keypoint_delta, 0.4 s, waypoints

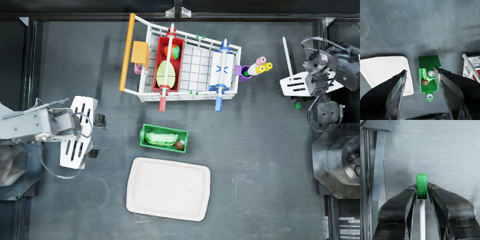R 331 811 166, 5 96 -28, -99 1 -14, 13. L -180 725 55, 21 98 -3, 16 -1 99, 40. Camera 862, 1 99 14, 100 -1 0

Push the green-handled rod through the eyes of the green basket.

R492497475489500500515500503 L504510508511497489513496505
